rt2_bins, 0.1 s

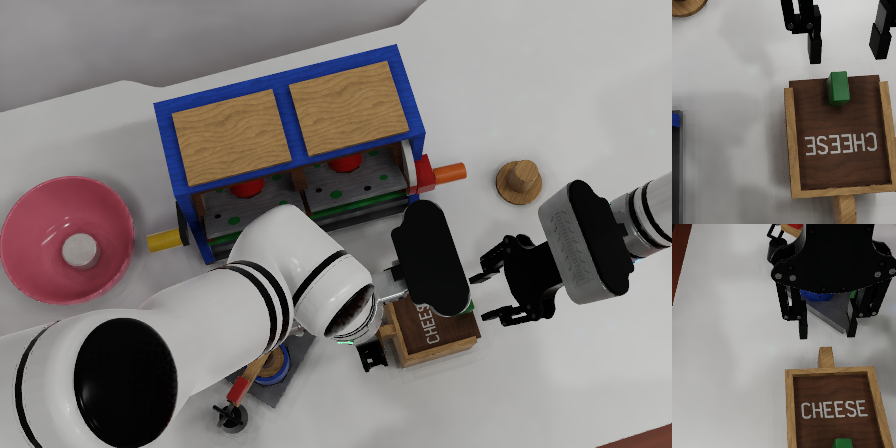R 303 -143 101, 1 58 -81, 100 -3 0, 36. L 306 -14 84, 0 -17 -99, -100 3 0, 37. Camera 179 64 947, 28 -9 -96, -30 -95 0

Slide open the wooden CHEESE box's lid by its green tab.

0 128 130 124 128 128 128 108 129 126 124 127 128 129 107
